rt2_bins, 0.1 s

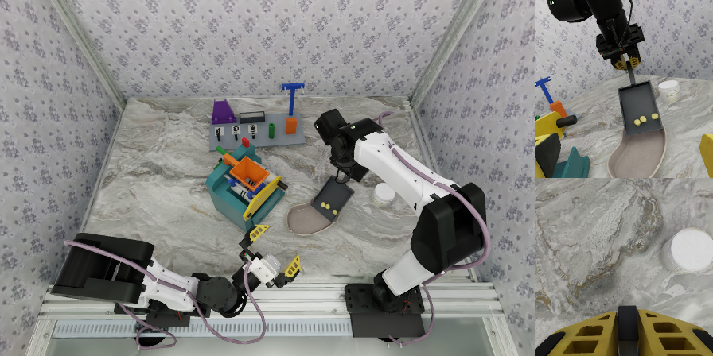R 325 -242 162, 32 -38 -87, -72 -70 4, 11. L 98 -29 185, 71 -70 4, -67 -70 -24, 89. Camera -112 -3 855, 50 1 -86, 0 -100 -1

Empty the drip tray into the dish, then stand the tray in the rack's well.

0 126 131 131 123 122 128 255 128 128 128 128 128 128 9
